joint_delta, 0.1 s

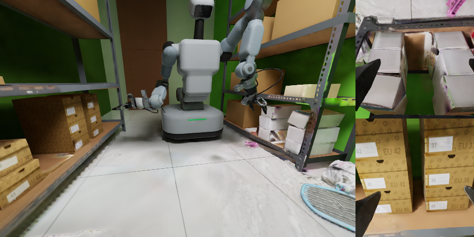R joints -107 82 47 116 26 15 80, 69 -619 233, -8 -99 -15, -100 9 0, 101. L joints -63 -84 142 -121 -87 40 6, 308 326 208, 0 50 -87, -100 -1 0, 101. Camera 1021 -325 401, -95 15 -27, 16 99 -1

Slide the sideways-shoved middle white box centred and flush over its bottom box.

R500500500500500500500501 L484502490480490498493499
